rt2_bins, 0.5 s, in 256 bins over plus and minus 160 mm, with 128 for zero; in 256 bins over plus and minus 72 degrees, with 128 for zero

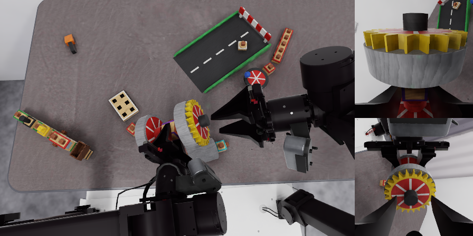R 190 -57 355, 2 89 -45, 30 42 86, 49. L 191 40 294, 94 -4 -33, -31 -49 -82, 31. Camera 76 32 765, 30 -1 -95, -5 -100 0

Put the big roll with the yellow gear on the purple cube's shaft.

0 146 93 107 111 158 79 119 159 109 84 108 164 153 255
